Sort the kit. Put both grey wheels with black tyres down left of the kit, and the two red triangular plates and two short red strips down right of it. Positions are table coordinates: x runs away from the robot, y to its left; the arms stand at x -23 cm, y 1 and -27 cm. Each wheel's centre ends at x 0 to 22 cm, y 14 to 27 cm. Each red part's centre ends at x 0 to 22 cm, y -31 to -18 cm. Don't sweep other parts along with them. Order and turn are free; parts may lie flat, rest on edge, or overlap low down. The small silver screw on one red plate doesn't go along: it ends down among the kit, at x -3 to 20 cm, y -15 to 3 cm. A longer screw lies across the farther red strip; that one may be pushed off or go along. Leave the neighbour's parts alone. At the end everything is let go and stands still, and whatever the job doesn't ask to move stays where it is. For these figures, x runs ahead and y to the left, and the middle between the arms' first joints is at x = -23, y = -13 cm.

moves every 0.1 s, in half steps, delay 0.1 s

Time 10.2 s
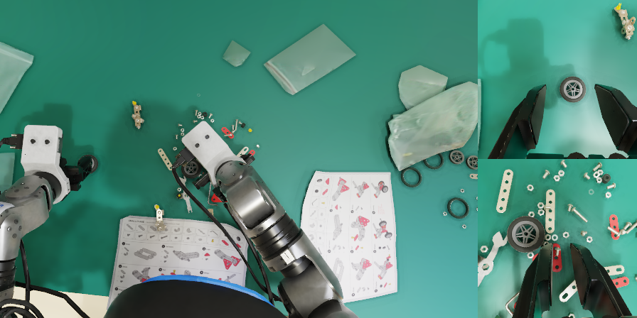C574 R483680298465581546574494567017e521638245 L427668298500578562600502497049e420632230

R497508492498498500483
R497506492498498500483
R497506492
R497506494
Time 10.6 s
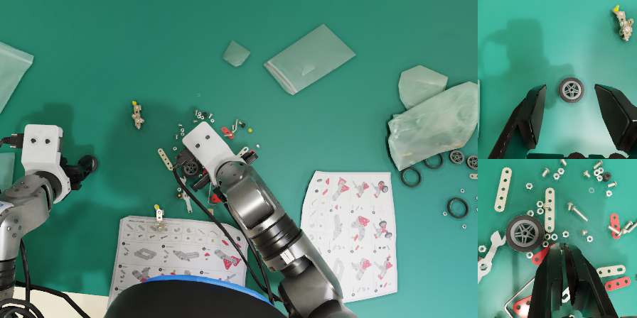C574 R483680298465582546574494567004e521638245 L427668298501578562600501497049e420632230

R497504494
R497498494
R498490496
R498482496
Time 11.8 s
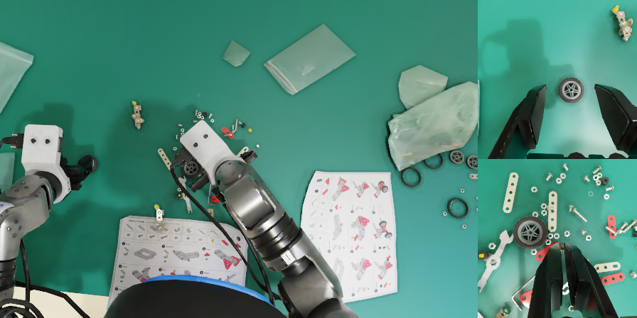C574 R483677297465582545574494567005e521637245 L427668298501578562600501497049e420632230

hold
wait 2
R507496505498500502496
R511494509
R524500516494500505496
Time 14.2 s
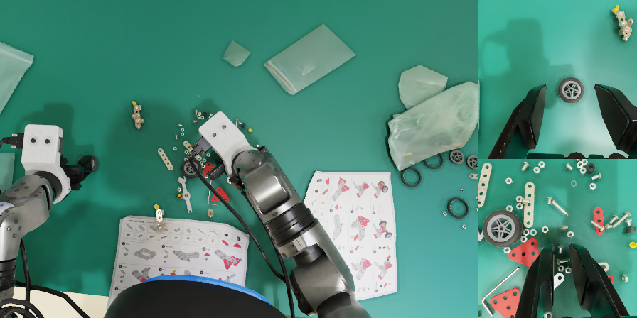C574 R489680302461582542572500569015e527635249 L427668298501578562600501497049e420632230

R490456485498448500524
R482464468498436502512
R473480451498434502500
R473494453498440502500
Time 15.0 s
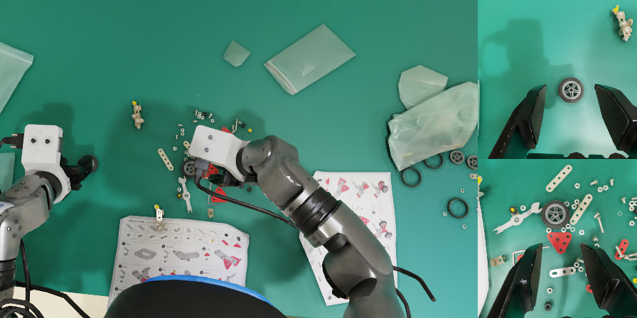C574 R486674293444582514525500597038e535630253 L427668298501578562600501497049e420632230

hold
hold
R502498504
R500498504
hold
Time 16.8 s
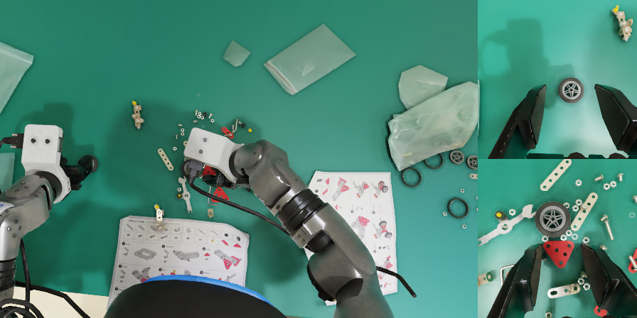C574 R483681295445582516529500596038e530631253 L427668298501578562600501497049e420632230

R501510494
R501508494
R501508494500500498488
R501508494498500498488
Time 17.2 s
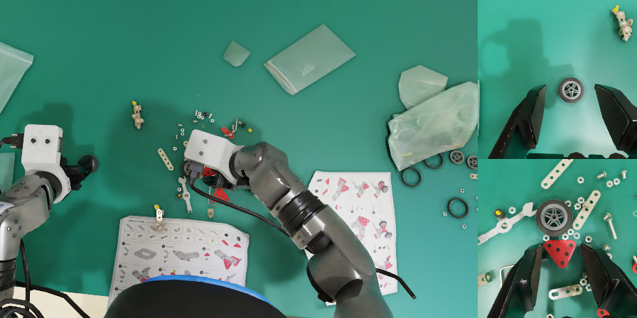C574 R483681295444581517529500596033e530631252 L427668298501578562600501497049e420632230

R501508494498500498494
R503508494
R503506494
R501506494
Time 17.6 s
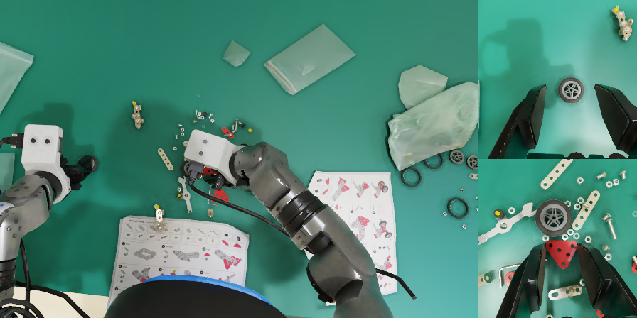C574 R483681294444581517529500596031e530631252 L427668298501578562600501497049e420632230

R502496498498500498506
R502486500
R498470500
R496454502
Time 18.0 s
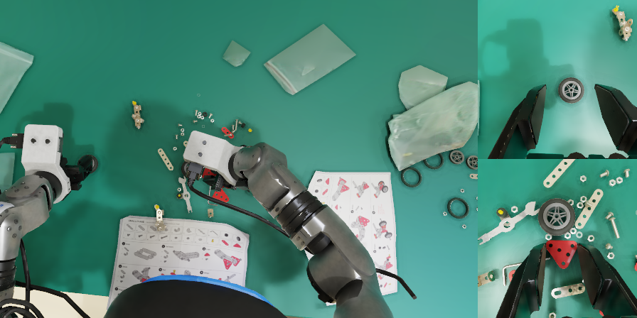C574 R483680293446583515529501596031e530631252 L427668298501578562600501497049e420632230

R495458507
R493472507
R493482507
R493484509
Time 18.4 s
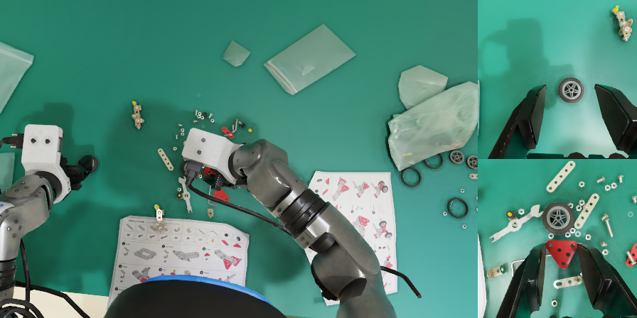C574 R483677293447583515529501596031e531631253 L427668298501578562600501497049e420632230

R493484509
R493486509
R494490505
R496494504
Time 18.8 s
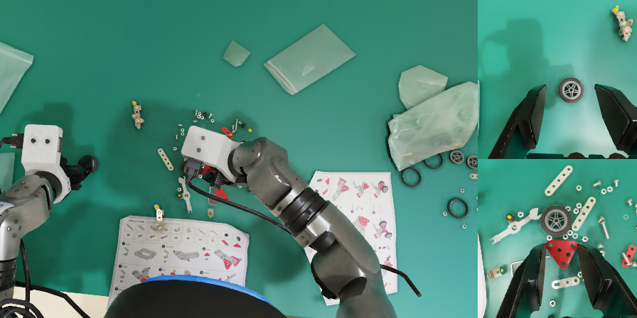C574 R483676294446583516529501596031e531630253 L427668298501578562600501497049e420632230

R496494502
hold
hold
hold
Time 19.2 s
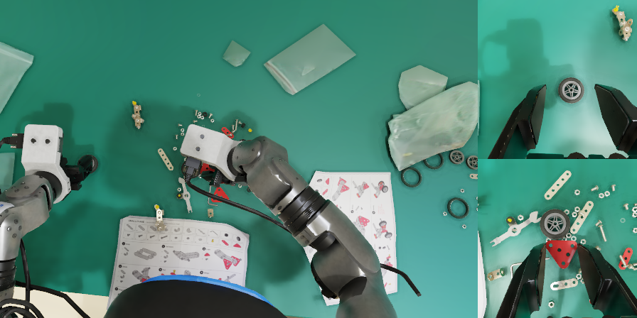C574 R482675294445582516529500596031e532631252 L427668298501578562600501497049e420632230

R514500500500512502500 L514500498500502500506
R528498499502524504500 L526500497500504500506
R562496497503538506500 L558500494500508500500
R586490499505546506500 L581502489500510500500
R617488499505554506500 L613504484498512500500
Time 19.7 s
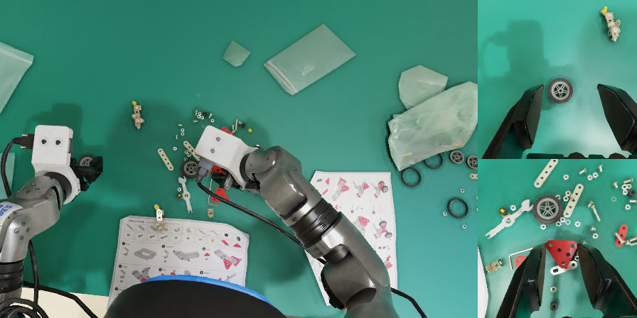C574 R492675293447581527547501588031e537634246 L435667298503578563600501495054e423636231

R631488500507558507500 L629504480498512500500
R629500500507558507500 L640506477498514500500
R615508502509554507500 L640510475496516502500
R579522504506534503500 L626512478496516504492
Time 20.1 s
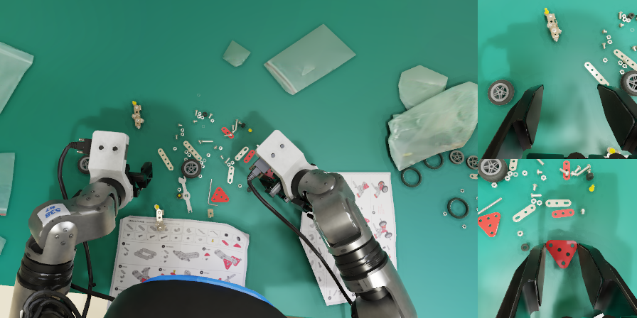C574 R513676293457578546574502567031e545639236 L458668296507578563599500490054e434644234

R551528505504516502500 L610512480498516504492
R523528504 L579512483498514504495
R514526497 L555510488500510504500
R507518493498500498514 L532506495500506502500
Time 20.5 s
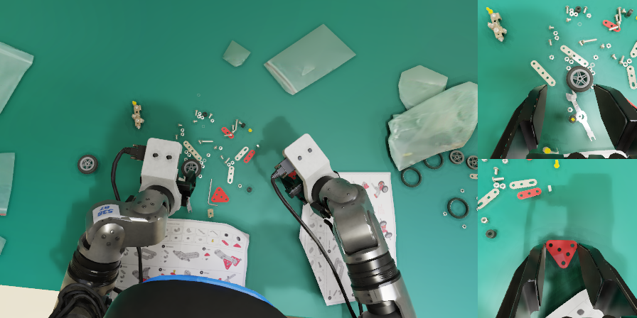C574 R519679294459576551579501561031e547640231 L473670293510578561599501483046e443648236

R505512493498500498511 L520502496
R505510493498500496505 L512500499
R505510491 L512500497
R505510491 L512500499
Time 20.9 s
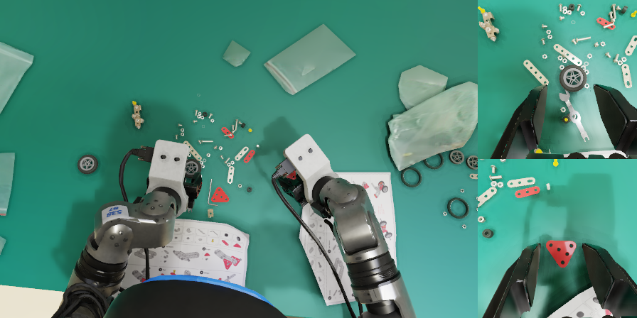C574 R519680294459576551579501562042e546640231 L474670293510578561599501483046e444649237

R503510492 L514500497
R504506496 L510498499
R504504496 L506498499
R502504498
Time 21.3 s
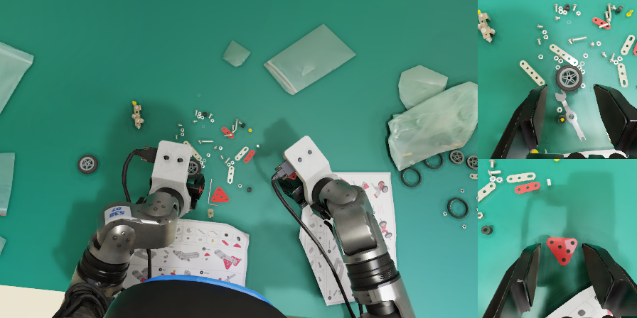C574 R519681293460576550579501562042e546640231 L475670293510578561598501482046e445649237

hold
hold
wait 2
R500494500 L503506508
R500488500 L506514517
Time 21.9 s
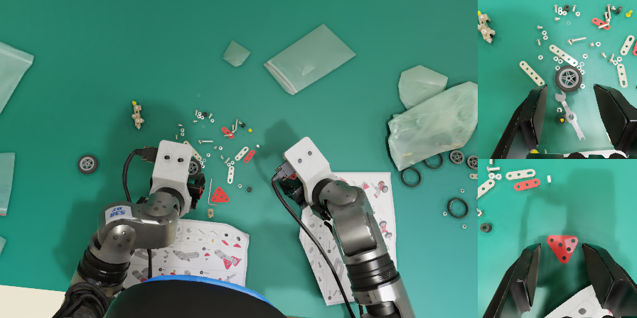C574 R519681293460577550579501562042e547640231 L475670293511578561598501481046e445649237

R500472500 L503530524
R498458502 L498540522
R498450502 L496536515
R496450500 L495528509
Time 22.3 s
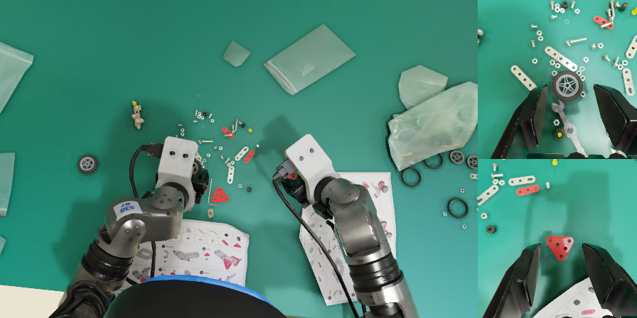C574 R520676293461577550579500562042e548639232 L476676296511579561598501481046e444648238

R498462500 L494518505
R498472500 L494512503
R498484500 L494506503502500502481
R498490502 L492504503500500502481
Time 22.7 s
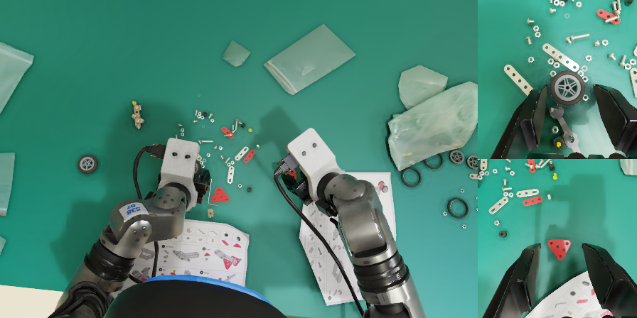C574 R519671293461577550579500561042e548638233 L477678296511578561598501481037e444648238

R498494502 L492502503500498502491
R498494502 L494502501500498502494
R498494502 L494502501500498502494
R498494502 L496502500500498502494
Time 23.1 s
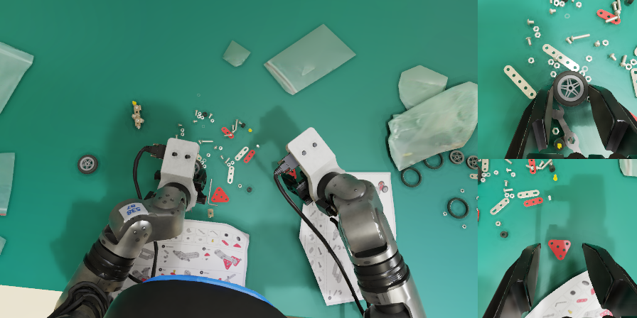C574 R519671293461577550579500561042e548638233 L477678296511578561598501481034e444648238

R498496502 L494494501500498502504
L496486500
L500466500
L506450499
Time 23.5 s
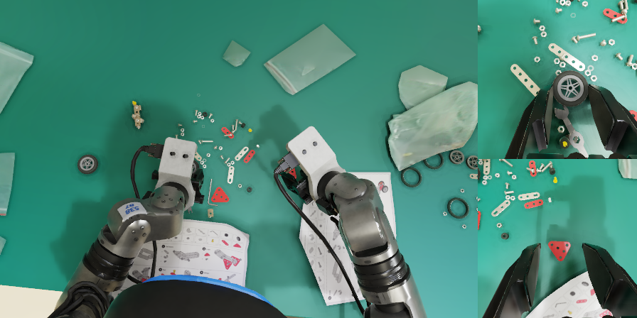C574 R519670293460577550579500562042e548638233 L475677296509579561598503482034e444648238

L506462499
L504482498
L504492500
L506494501
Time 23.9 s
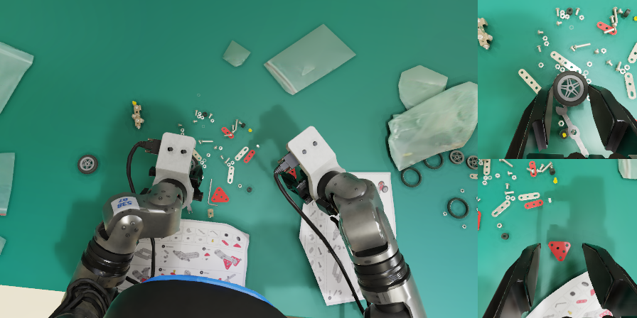C574 R519670293460577550579500562042e548638233 L475672296509579561598503482034e445648239

L506494501
L508494501
L506496499
L504498500
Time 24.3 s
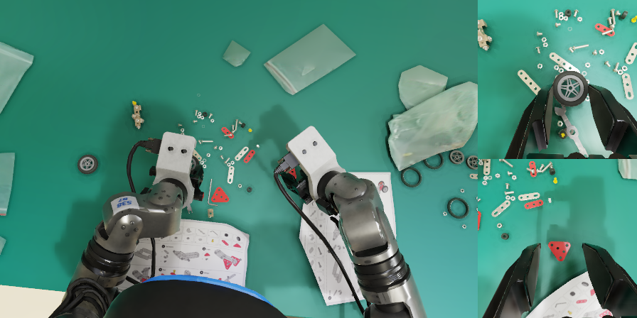C574 R519670293460577550579500562042e549638233 L476672296510578561598502482034e445648240

hold
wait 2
R491500495500486500500 L488498505
R481500490500470500500 L475494511498500500500
R456504481500452500493 L442490522496500500500
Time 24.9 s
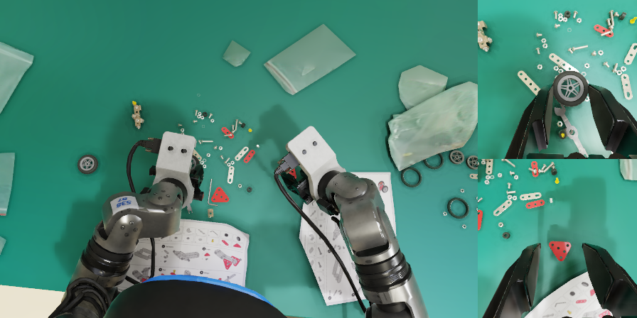C574 R518670293457577548574500567042e549637234 L474671297510578562598502481034e443647241

R435506473500440502493 L419490529492500501500
R411512461498430502500 L389490538492498501500
R399516455498422500500 L376492544492498499500
R405522456498426498500 L362498549492498499500
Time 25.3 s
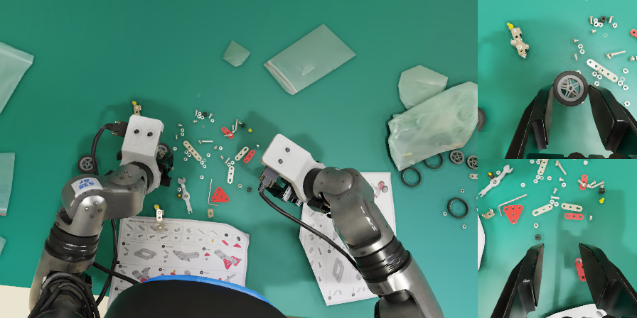C574 R505670288440576526542501591035e550634238 L457670303510581557598503479034e433640244

R417526459500430498500 L357502556494496499500
R446524468500442498500 L371518550496496498500
R465518478500450498500 L386534542496496500500
R485512490500472498500 L421542529
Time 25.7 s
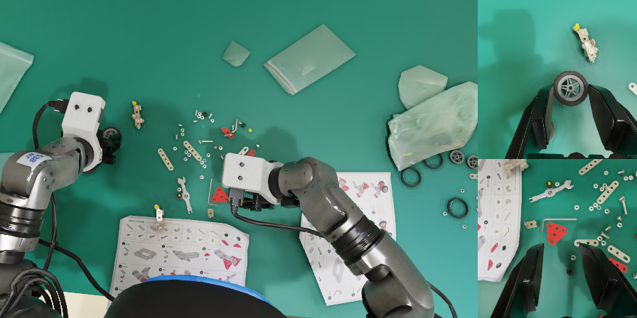C574 R494673282435576503505501600035e547632244 L437673311512584554598499480034e424630247

R493508495500488500500 L444540518500496504500
R500504498 L467528508502496504500
L479514506504496504500
L482504504502496504516
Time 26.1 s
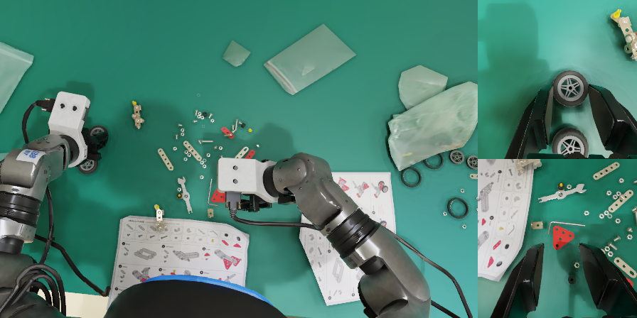C574 R493674282435576499499500600035e546632246 L432678313512583554598500480034e424629248

L484504500500496504516
L484500500500496502510
L484496502
L484496504
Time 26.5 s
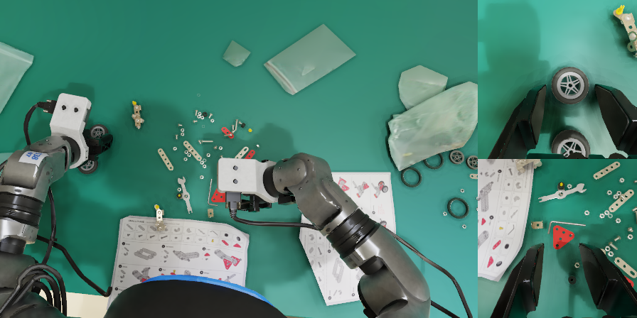C574 R493674282435576499499500600035e546632246 L432679313511584554598500480049e424630248

L484494504
L486494503
L490496503
L494498501
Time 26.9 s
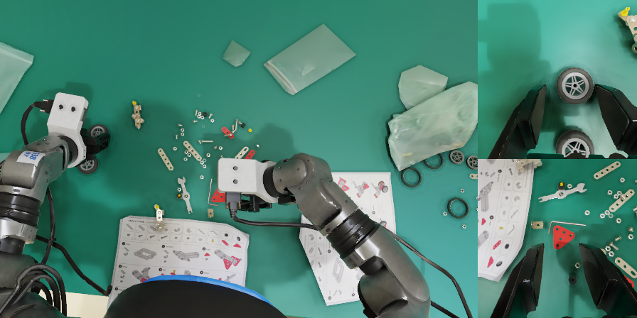C574 R493674282435576499499501600035e546632246 L430679313510583554598500481049e424629248

L496498500
hold
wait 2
R494502503500496500500 L500490500
R490506503500494500500 L500480500
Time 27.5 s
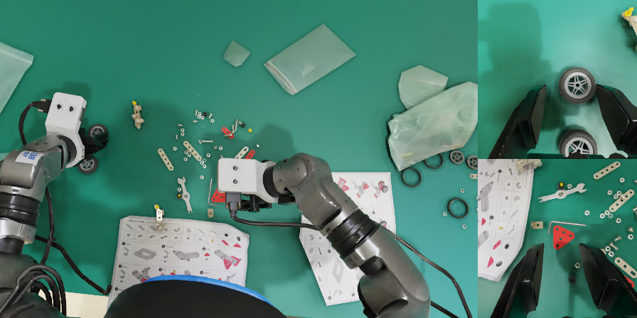C574 R493674282435576499499501600035e545632246 L429678313509583554598501482049e423629248

R485516506500490500500 L502462500
R481526506500486498500 L504450498
R485530506500486498500 L504452500
R494530505502488498500 L506462499
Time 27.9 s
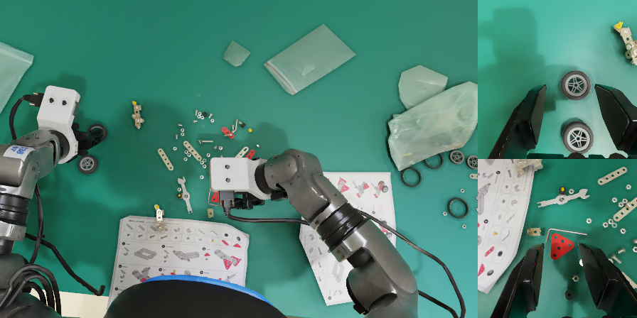C574 R489677283435576494492501600035e541632248 L429671313509583554598502481049e422627248

R502526502502492498500 L506480499
R502520500 L504492500
R502514498 L504498502
R502508498
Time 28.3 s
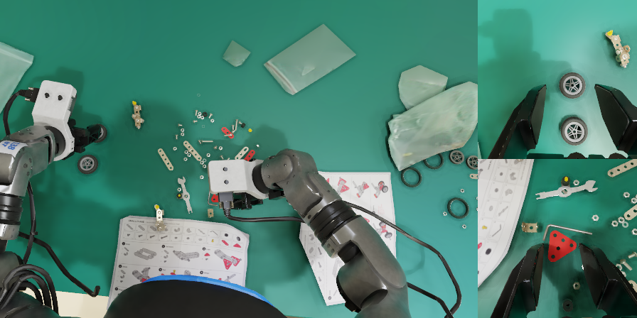C574 R489681283435576492489501599035e539632249 L429668313509583554598501481049e421625248

R502506498
R502506496
R502506496498500498487
R502506496498500498487
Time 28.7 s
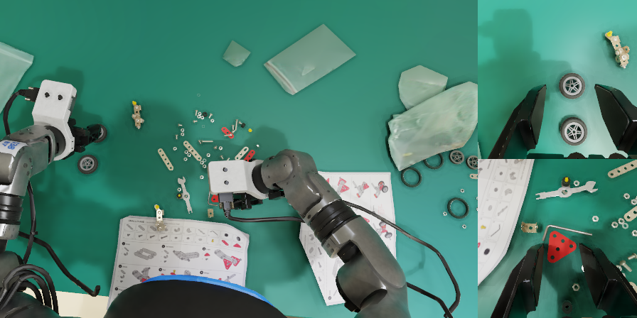C574 R489681283435576492488500599029e539632249 L430668313510583554598501481049e421625248

R504506498498500498494
R504506498
R504506498
R504506498
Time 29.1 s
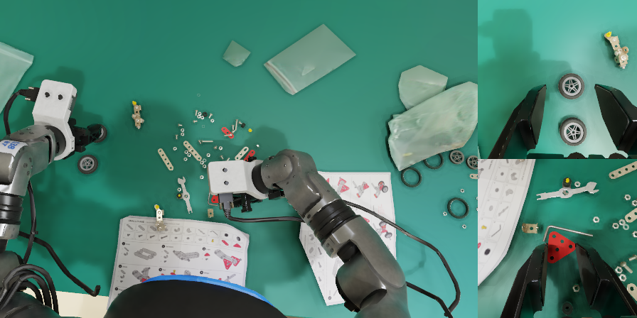C574 R489681283435575492488500599027e539632249 L430668313510583554598501481049e421625248

R502496500500502498506
R500486502
R500468502
R498454502
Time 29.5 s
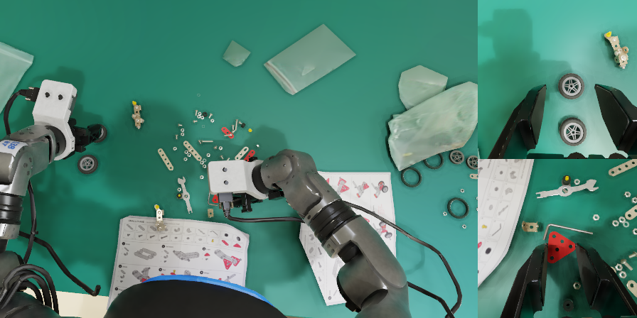C574 R490680282437577492489501599027e540632249 L430668313510583554598501481049e421625248

R492460505
R490472505
R492484505
R494486505
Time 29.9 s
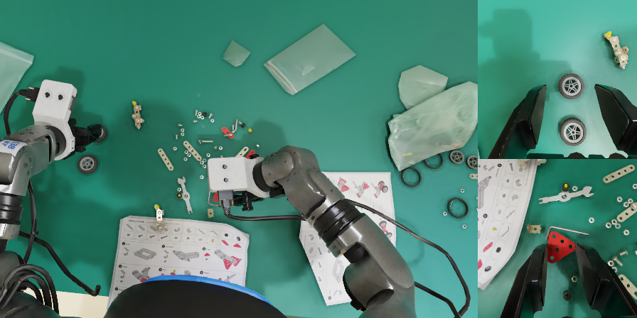C574 R490677282437577492489501599027e541631249 L430668313510583554598501481049e421625248

R494488505
R494488505
R496490504
R498494502
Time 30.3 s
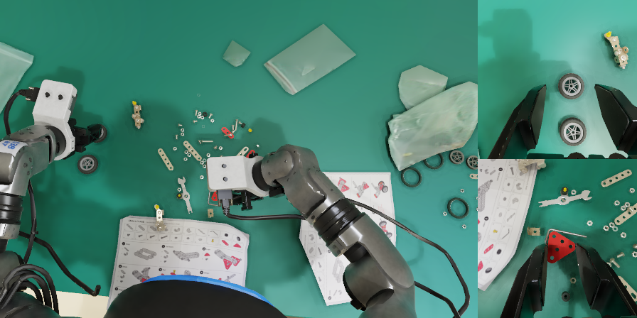C574 R489676283436577493489501599027e541631249 L430668313510583554598501481049e421625248

hold
hold
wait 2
R508498501500514500500
R516498500500530500500
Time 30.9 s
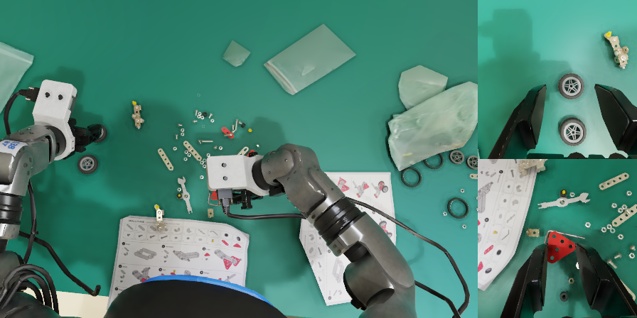C574 R490675283436576494490500600027e542632248 L430668313510583554598501481049e421625248

R534496498498548500500
R548494499498556500500
R570490500500566500500
R585488501502574500500
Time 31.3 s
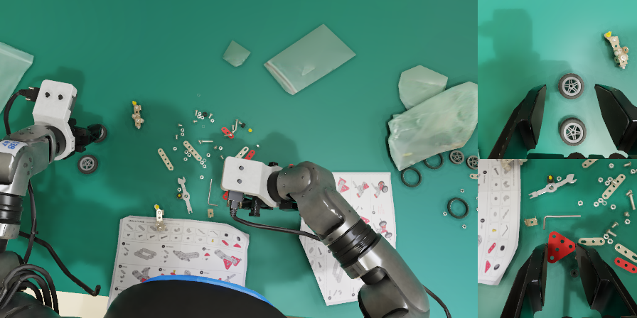C574 R498675282437576514523502597027e547635239 L430668313510583554598501481049e421625248

R597492502502580498500
R601496503502582498500
R591510504502572498500
R577520504502562498500
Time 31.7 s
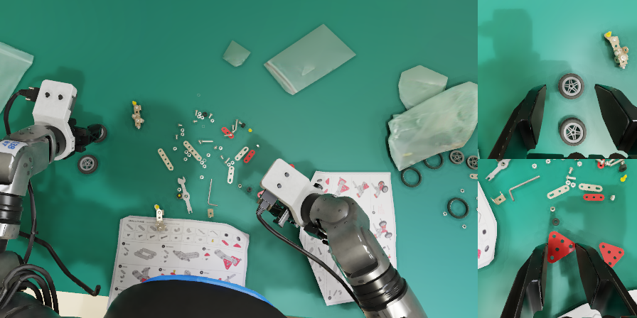C574 R513675282450576541565502576027e550639227 L430668313510583554598501482049e421625248

R546526501502538498500
R528530499500518498500
R514528498
R508526495
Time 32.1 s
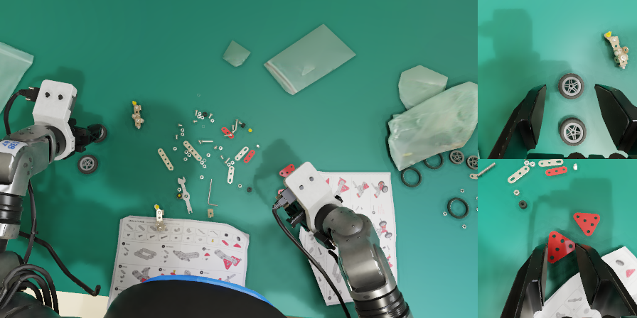C574 R519679283457576550577501564027e549641221 L430668313510583554598501482049e421625248

R503518494498500498514
R501514492498500498508
R501512490
R501510490
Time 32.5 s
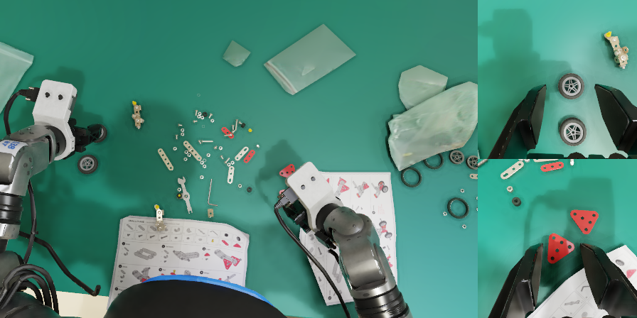C574 R519680283457575550577501564035e549641221 L430668313510583554598501482049e421625248

R501510490
R501510490
R499508492
R500504496
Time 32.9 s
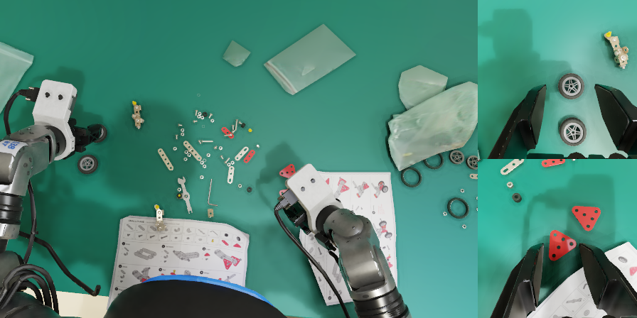C574 R519681282458576550577501564035e549641220 L430668313510583554598501482049e421625248

hold
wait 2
R500486500498498498500
R498472500
R475454525498490496500
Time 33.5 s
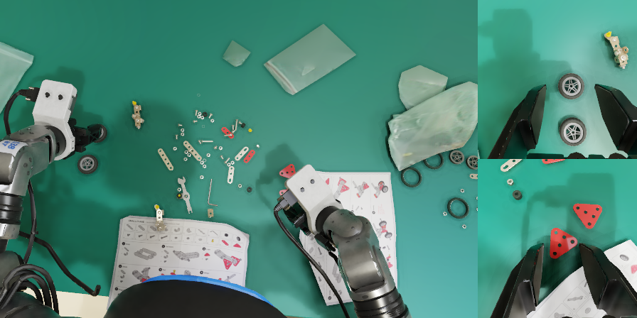C574 R519679282459577549577501564035e548640224 L430668313510583554598501482049e421625248

R453444547496486496500
R434468561491484495500
R428502560485484494500
R449522546485488492500
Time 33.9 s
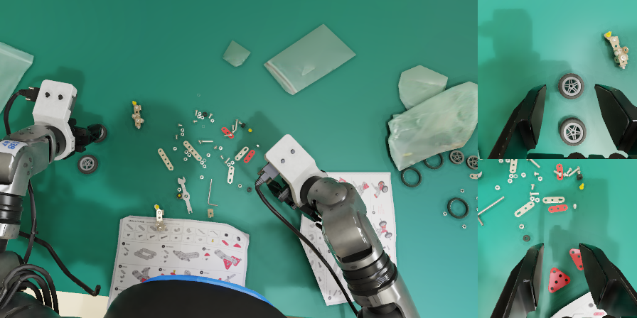C574 R508671293456578543570500572035e545638236 L430668313510583554598501482049e421625248

R469524531489490491500
R488516515495494494500
R495504511
R499496506
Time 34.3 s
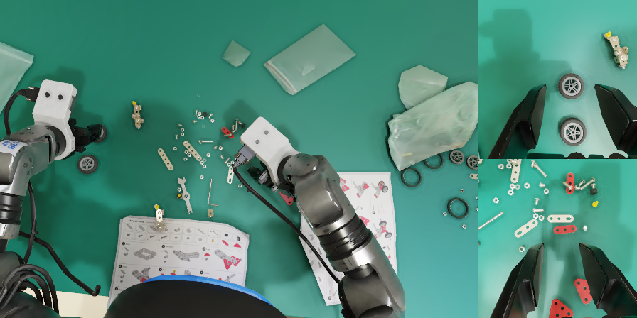C574 R504675296457582537567501575035e541636244 L430668313510583554598501482049e421625248

R499494506
R499492508
R499492508
R499494506
R500496504
